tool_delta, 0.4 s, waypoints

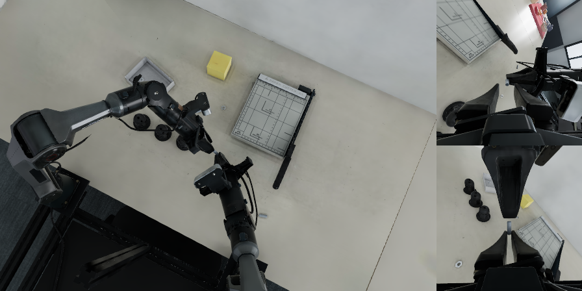R 5 967 153, -20 55 81, 79 -40 47, 7. L -27 937 185, 60 67 -43, 15 -63 -76, 28. Camera 1101, 0 98 19, 100 0 0

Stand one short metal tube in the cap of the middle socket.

R500500500500500500493 L502501517500500501499
